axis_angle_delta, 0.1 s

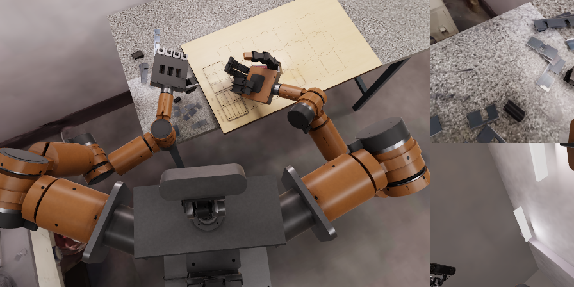R 497 -149 210, 20 52 83, 7 -85 52, 47, tips -96 -75 148, -102 -123 151, -78 -140 150, -37 -90 44, -19 -109 35. L 532 83 73, 14 7 -99, 90 42 15, 43, tips -94 77 146, -99 119 147, -74 136 149, -37 91 42, -19 109 34. Camera -159 -22 1264, 31 -1 -95, -9 -100 -1

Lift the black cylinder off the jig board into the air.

right rotation: 0.10 0.83 -0.55 0.1; gripper: 4.6; thumb: 0.0 0.0 0.0; index: 0.0 0.0 0.0; middle: 0.0 0.0 0.0; ring: 0.0 0.0 -0.1; little: 0.0 0.0 0.0
left position: -3.2 0.2 -1.3; rotation: 0.20 0.67 0.71 4.2; gripper: 4.2; thumb: 0.1 0.0 0.0; index: 0.0 0.0 0.1; middle: 0.0 0.0 -0.1; ring: 0.0 0.0 0.1; little: 0.0 0.0 0.0
